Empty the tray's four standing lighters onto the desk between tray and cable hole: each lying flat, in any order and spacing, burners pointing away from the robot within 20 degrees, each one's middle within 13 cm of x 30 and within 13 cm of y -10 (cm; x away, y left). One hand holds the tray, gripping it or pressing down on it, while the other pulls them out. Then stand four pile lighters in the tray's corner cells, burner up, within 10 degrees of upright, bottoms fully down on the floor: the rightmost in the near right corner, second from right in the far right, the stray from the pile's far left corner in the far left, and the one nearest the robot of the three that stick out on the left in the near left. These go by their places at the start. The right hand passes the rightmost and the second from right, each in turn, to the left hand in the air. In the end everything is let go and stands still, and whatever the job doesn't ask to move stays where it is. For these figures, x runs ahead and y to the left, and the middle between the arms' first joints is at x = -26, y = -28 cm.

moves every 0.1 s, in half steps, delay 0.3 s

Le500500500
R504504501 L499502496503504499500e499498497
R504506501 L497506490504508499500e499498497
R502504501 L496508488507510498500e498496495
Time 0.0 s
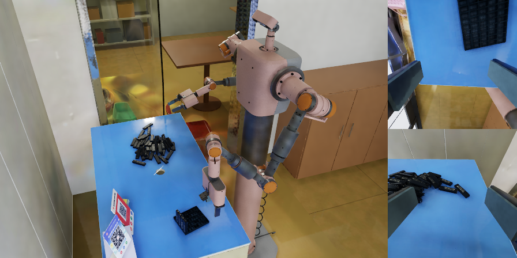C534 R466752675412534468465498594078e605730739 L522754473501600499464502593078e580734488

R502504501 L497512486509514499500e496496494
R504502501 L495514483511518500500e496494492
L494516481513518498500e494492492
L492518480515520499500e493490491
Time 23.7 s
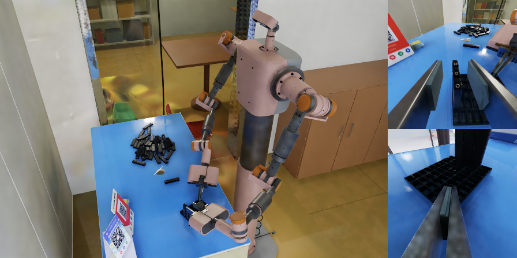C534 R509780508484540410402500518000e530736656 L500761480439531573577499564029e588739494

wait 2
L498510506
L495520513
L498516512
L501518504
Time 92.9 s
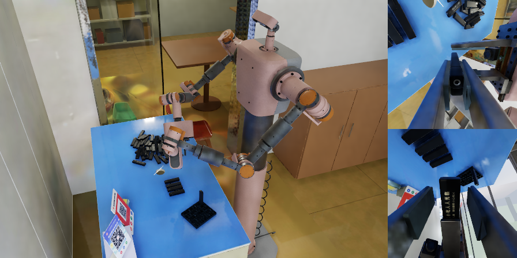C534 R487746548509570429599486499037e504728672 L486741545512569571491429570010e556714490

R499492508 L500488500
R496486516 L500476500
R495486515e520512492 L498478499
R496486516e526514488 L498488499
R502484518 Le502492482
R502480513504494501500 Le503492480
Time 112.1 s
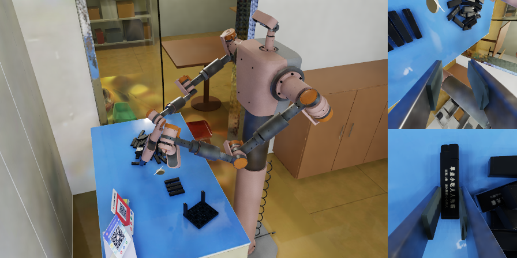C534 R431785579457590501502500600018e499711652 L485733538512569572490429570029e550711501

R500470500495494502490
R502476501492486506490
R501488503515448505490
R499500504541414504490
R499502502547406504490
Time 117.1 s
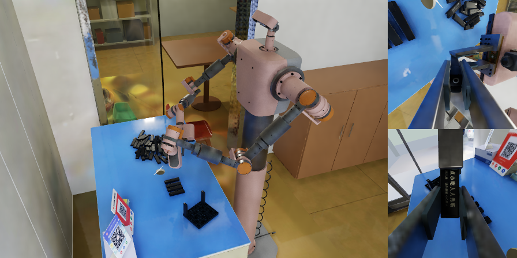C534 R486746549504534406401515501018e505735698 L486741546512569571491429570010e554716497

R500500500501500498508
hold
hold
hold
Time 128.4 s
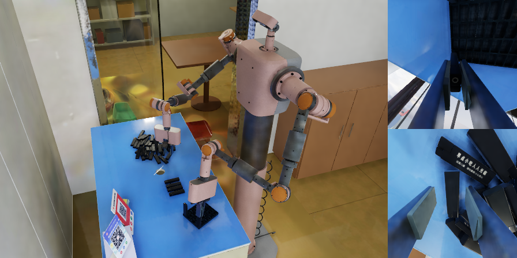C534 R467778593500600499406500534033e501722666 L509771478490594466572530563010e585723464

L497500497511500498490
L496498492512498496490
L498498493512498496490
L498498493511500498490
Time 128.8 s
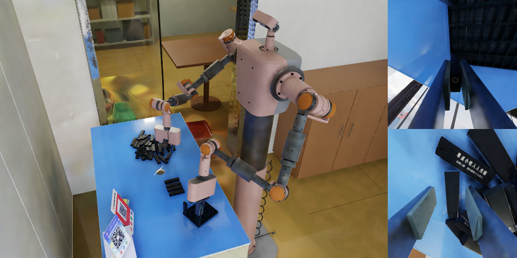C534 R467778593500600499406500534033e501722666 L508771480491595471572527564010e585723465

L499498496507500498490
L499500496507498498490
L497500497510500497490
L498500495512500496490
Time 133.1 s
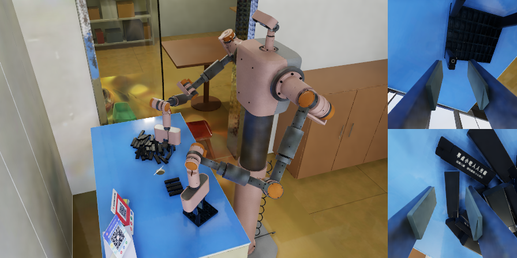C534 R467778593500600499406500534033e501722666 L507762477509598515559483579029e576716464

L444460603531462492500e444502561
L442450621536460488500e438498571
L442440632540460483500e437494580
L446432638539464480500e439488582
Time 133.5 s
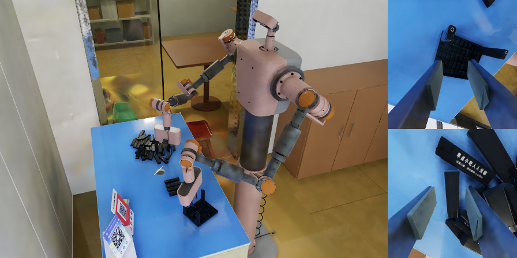C534 R467778593500600499406500534033e501722666 L499757492507595531539469587029e569716472

L455426637538468477500e443486582
L465428626536476477500e451484576
L476436608532482477500e459482566
L485448584524488481500e469484551
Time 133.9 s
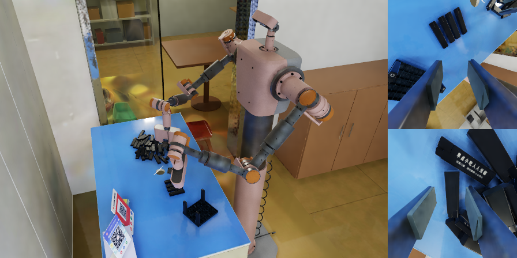C534 R467778593500600499406500534033e501722666 L488744519508582557507442581029e558714486

L492468552513494488500e482490532
L497486520506498496500e493494513
L499496504
hold
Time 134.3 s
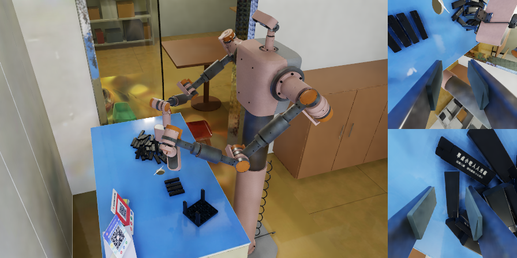C534 R467778593500600499406500534033e501722666 L485733537512569571490430570029e551712497

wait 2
R499508502500498500494
R499514502500498500494
R499516502
R499514502
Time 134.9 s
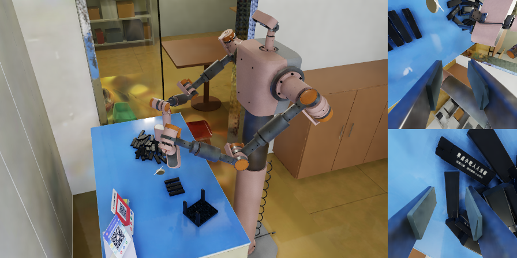C534 R467778593500600500406500534030e501723666 L485733538512569572490429570029e551711498

R501510503
R502510501
R500512500
R500512500
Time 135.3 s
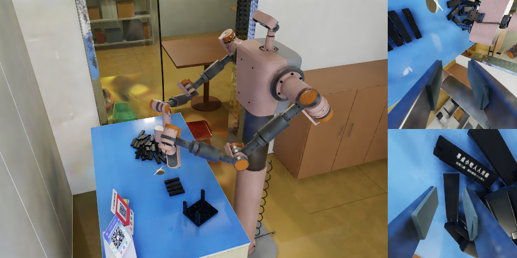C534 R467780593500600499406500534028e501723666 L485733538512569572490429570029e551711498

R500506500
hold
hold
hold
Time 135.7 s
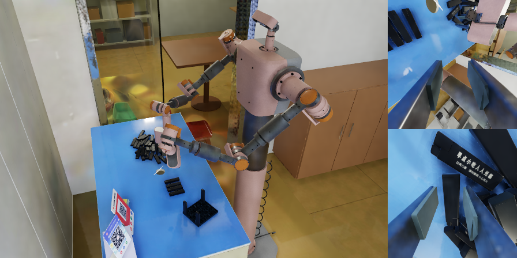C534 R467782593500600499406500534028e502724666 L485733538512569572490429570029e551711498

R499504502
R498506506
R499510502
R500512500
R501512498
R501512498
R502508501500500500472
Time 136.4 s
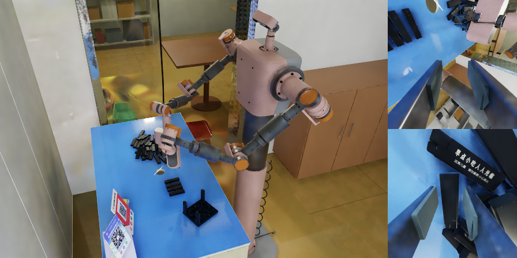C534 R467784593500600499406500534028e502724667 L485733538512569572490429570029e551711498

R502502501500500500472
R500500500500500500483
R500500500500500500483
R500500500500500500483
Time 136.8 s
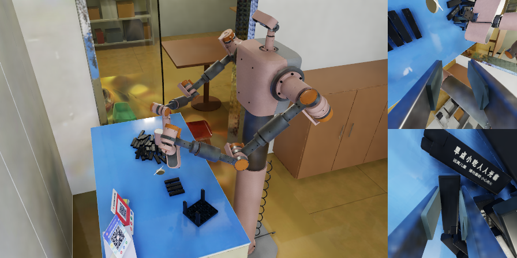C534 R467785594500600499406500534018e502724667 L485733538512569572490429570029e551711498

R498478499500502500490
R496456499499504497490
R499452497499518491490
R501452498498530487490
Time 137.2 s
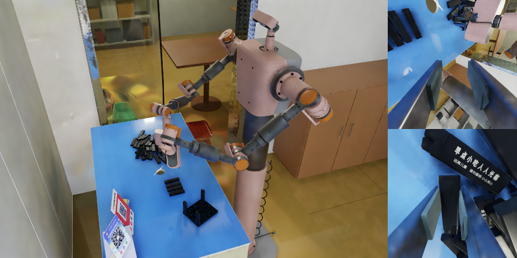C534 R467785594500600500406500534018e502724666 L485733538512569572490429570029e551711498

R501472498501564492490
R499490497505594498490
R501498498506600500490e513504488
R503500499505600498490e513506492
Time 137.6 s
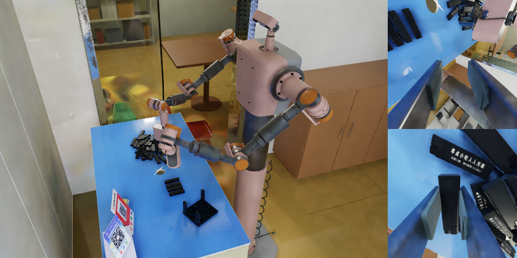C534 R466776594505600499419505559018e501722665 L485733538512569572490429570029e551711498

R500500500505598498490
R503500499506600500490
R503500497506600500490
R503500497505600498490
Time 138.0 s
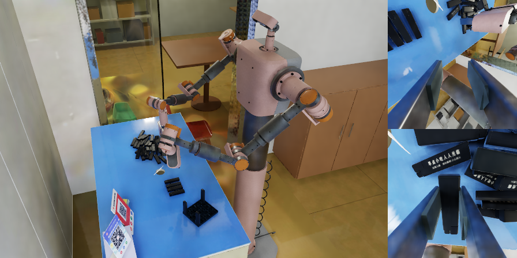C534 R466776594505600499483502599018e504723662 L485733538512569572490429570029e551711498

R503500499505600498490e512502491
R503498499504600499490e508502494
R500498500506598500490
R501500498507600498490
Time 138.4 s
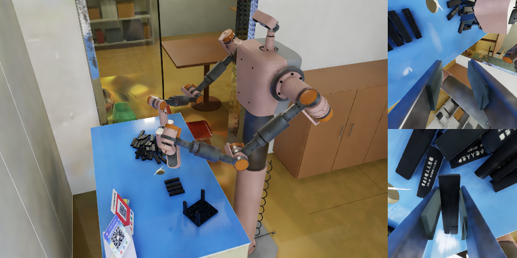C534 R467776594505600499558498581018e509724658 L485733538512569572490429570029e551711498

R503500497503556499490
R503500497498512499490e499502504
Re493500508
hold
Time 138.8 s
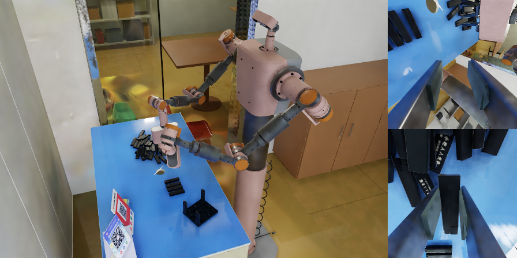C534 R467776594505600499595495532018e511724656 L485733538512569572490429570029e551711498

hold
hold
hold
R503498486496502501490e502502501
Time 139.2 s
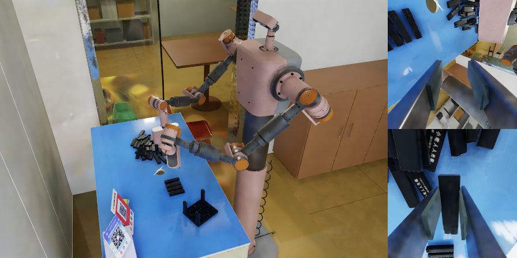C534 R468776593506600499595494532018e511725657 L485733538512569572490429570029e551711498

R512490449480510501490e507508505
R527474401460520500490e517518511
R543452369443528494490e525526513
R558428357435530487490e531528515
R566406364435530481490e533528516
R567396384440528476490e531526515
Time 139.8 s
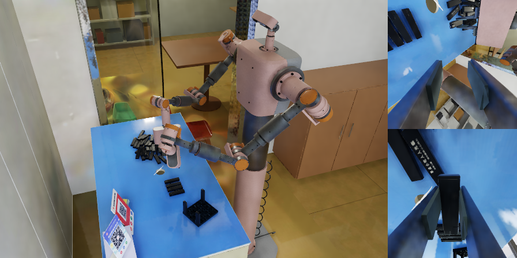C534 R472770575505596472598500518018e514728658 L485733538512569572490429570029e551711498

R558404417451522478490e525520513
R538436452469512485490e516514510
R514476484489502494490e505504504
R503496497
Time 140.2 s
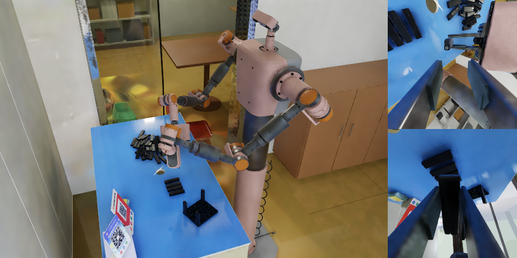C534 R485750551508574433599488499018e519732660 L485733538512569572490429570029e551711498

hold
hold
hold
L502510507
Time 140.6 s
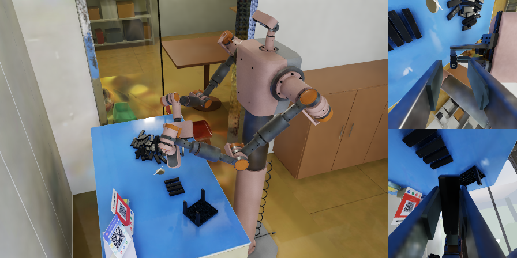C534 R487747549509571430599486499018e520733661 L485733538512569572490429570029e551712498

L502520513
L502518513
Re482498515 L501518515e514510479
Re479498518 L501520520e516510474
L507522517
L506522519
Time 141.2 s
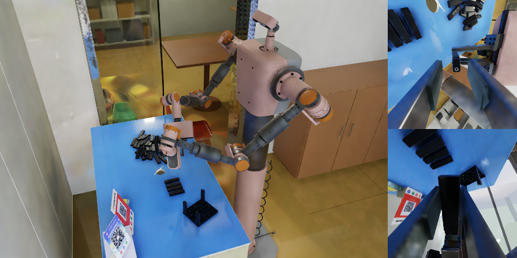C534 R488747549510571430599485499018e520733662 L484736541511568572490428569029e552713498

L503520520
L503518520e512508483
Re485498514 L503512514e511504474
Re485498512 L503508503497500501470
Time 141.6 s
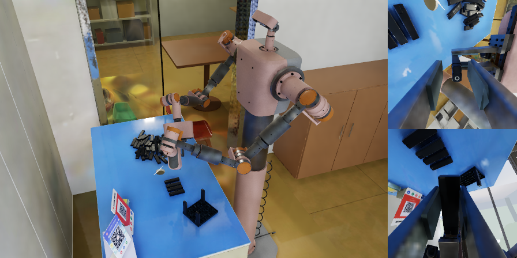C534 R487747549510571430599486499018e518733663 L485740544512568572490429569029e554715496

L500504500499500502470
L500500500500500500489
L500500500500500500490
L502500501500500500491
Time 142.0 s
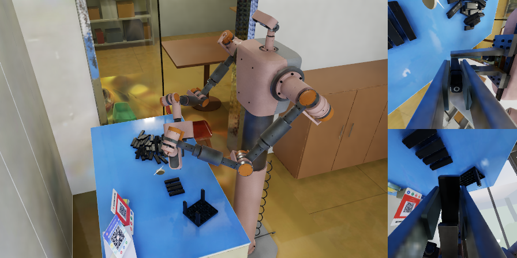C534 R487748549510571430599486499018e517733664 L486742546511569572490429570010e555716494

L502500501500500500491
R500500500500502500540
R500500500500502500540
R500500500500500500530
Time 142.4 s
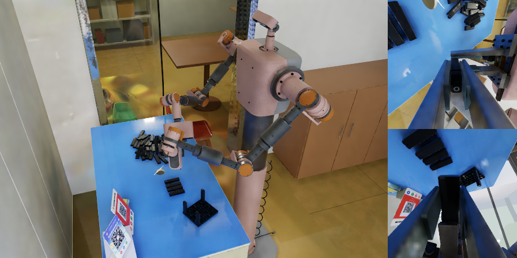C534 R487748549510571430599486499018e516733664 L486742546511569572490429570010e555716494

R500500500500500500506
hold
hold
hold
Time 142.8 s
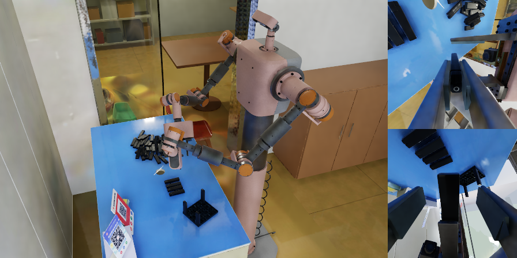C534 R487747549509571430599485498059e516733664 L486742546511569572490429570010e555716494

hold
R497492508 L500490500
R493482514 L498478499
R493482514 L498476499
R497484509 L498486499e499490478
R499488508 Le503492474
R499490508 L501502496
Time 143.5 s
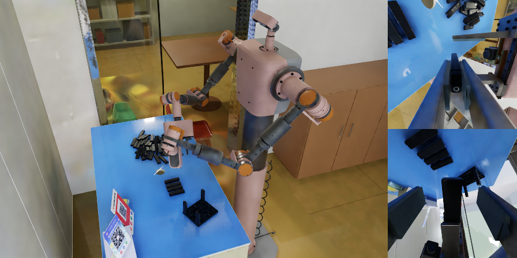C534 R486745551509571430599486498060e516733665 L486739546511569571490429570010e555715493

R497492508
R498492506
R499492504
R501492503 Le502492482
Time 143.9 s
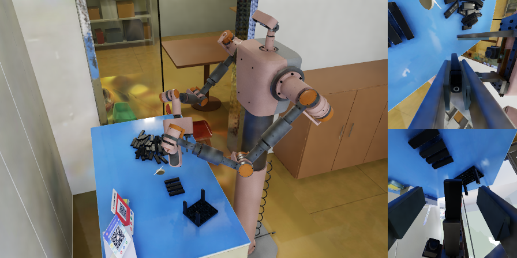C534 R486743553509571430599486499060e515732666 L486738546511569572490429570010e555714490

R499492502 Le502492477
R499494502
R499494504
R499494504
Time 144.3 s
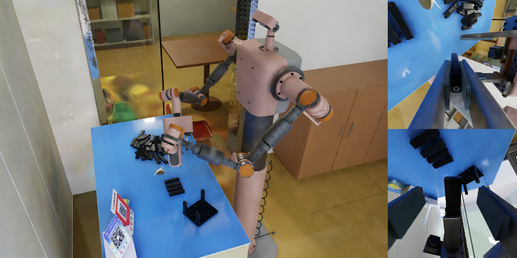C534 R486742553509571430599486498060e514732666 L486738546511569572490429570010e555713489

R499494502
R500494500
R499494502 Le502492484
R499494502 Le502492482
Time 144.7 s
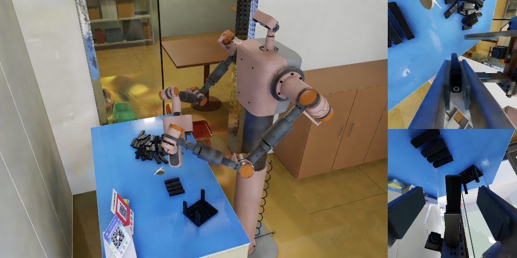C534 R486741554509571430599486498060e514732666 L486738546511569572490429570010e555713488

R499494502
R499494502
R499496502
R499494502
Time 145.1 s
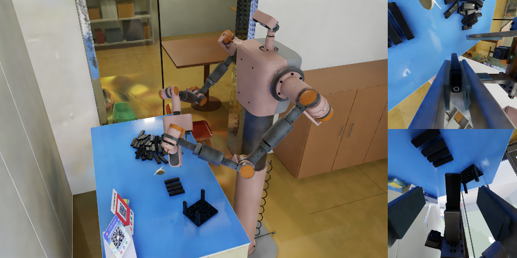C534 R486740554509571430599486498060e513732666 L486738546511569572490429570010e555712486

R501494503
R502496501
hold
Le501496490
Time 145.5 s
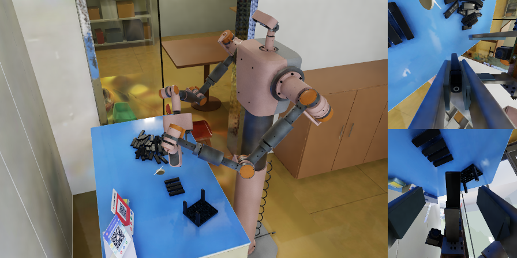C534 R486739554509571430599486498060e513732666 L486738546511569572490429570010e555712486

Le501494490
hold
hold
hold
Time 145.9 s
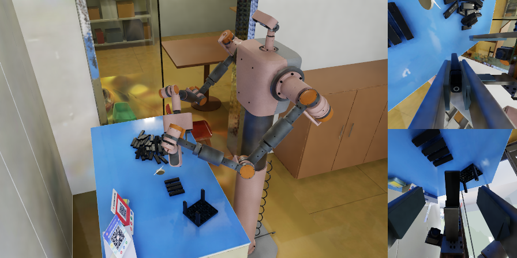C534 R486739554509571430599486498060e513732666 L486738546511569572491429570010e555711485

L508506488497504503490e503498491
L530518458486518510491e512496472
L561534418472538518491e523490449
L587544382463554521491e535486427
L606544358457564519491e543480416
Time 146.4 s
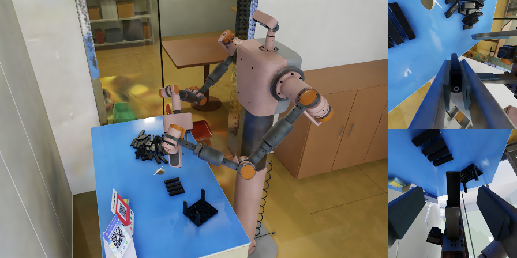C534 R486739554509571430599486498060e513732666 L488739542513572568497431573010e557710481

L619538345455570514491e550476414
L621528348458570504491e551474418
L613516364465564498491e547472430
L590506392474550495491e541476445
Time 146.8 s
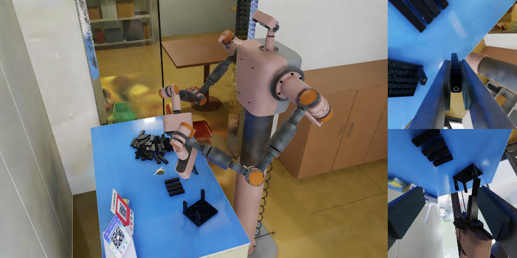C534 R486739554509571430599486498060e513732666 L509748515525590536542456580009e564707468

L558500434485530495491e525484465
L524500475492512497491e509492486
L505500493
hold
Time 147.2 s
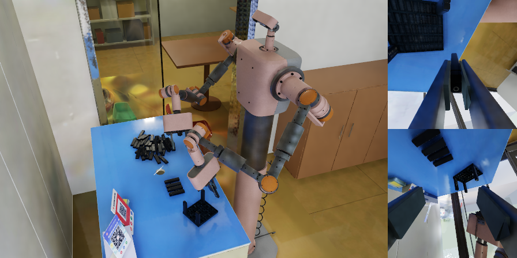C534 R486739554509571430599486498060e513732666 L527750493535593507568469567010e571703457

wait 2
L499512502
L499524502502500501491
L499530502
L500526500
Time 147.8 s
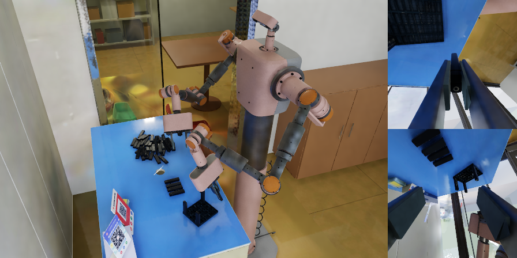C534 R486739554509571430599486498060e513732666 L527750492535593506569470566010e573703455

L499524502
L499526504
L500524506
L500522506
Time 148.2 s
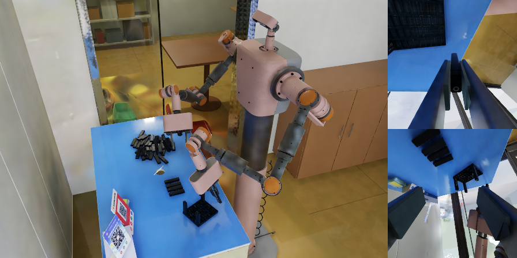C534 R486739554509571430599486498060e513732666 L527756493535593506569470566010e573705456

L499514504
L499514502
L500516500
L500516500
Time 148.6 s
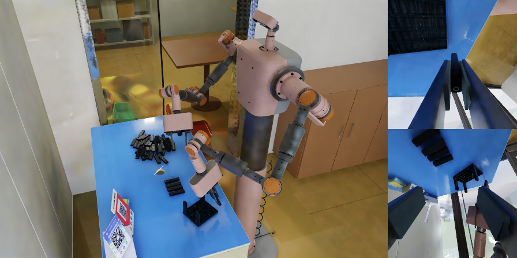C534 R486739554509571430599486498060e513732666 L527760494535593506569469566010e574706457

L499514502
L499512502
L501512503
L500512500
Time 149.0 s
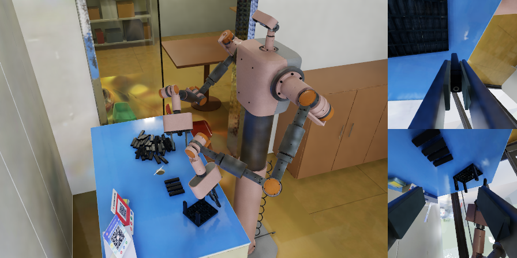C534 R486739554509571430599486498060e513732666 L527763494535593506569470566010e574707457

L500510500
L499506502
L497506501
L497506501
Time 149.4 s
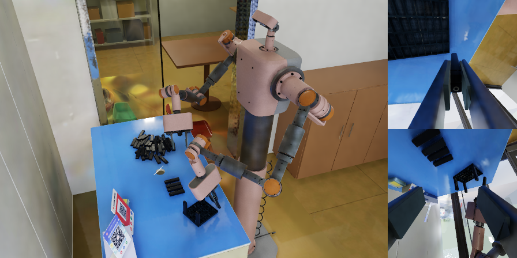C534 R486739554509571430599486498060e513732666 L527765494535593506569469566010e574708458

L497506501
L497506501
L497506501
hold
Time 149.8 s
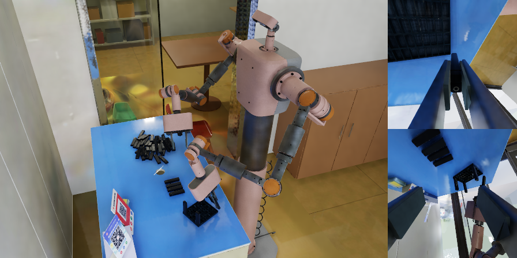C534 R486739554509571430599486498060e513732666 L526766494535593506569469566010e574708458

L497502501
L497504501e502510507
L497504501e502510507
L499504502
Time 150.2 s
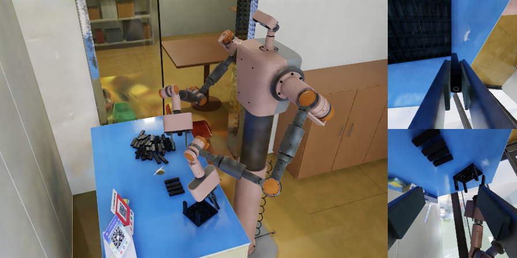C534 R486739554509571430599486498060e513732666 L526767494535593506569469566010e574709459

L497504501
L497504501
L497504501
L497504501
